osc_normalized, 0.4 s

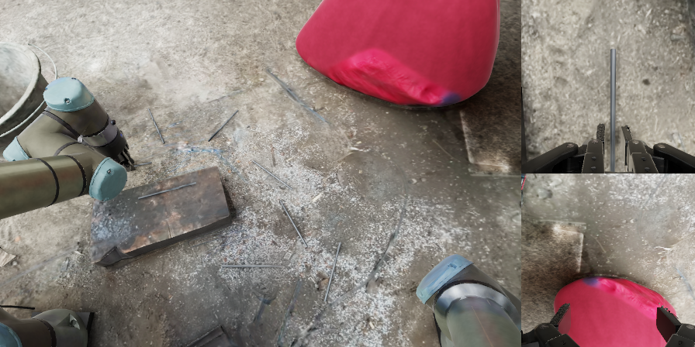R 378 -530 432, 48 1 -88, -4 100 0, 88. L 458 387 20, 2 2 -100, 97 26 2, 19. Camera 80 3 771, 42 0 -91, 0 -100 0

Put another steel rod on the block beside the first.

[0.000, 0.000, 0.000, 0.000, 0.000, 0.000, -1.00, -0.001, 0.000, -0.027, 0.000, 0.000, 0.000, 0.99]
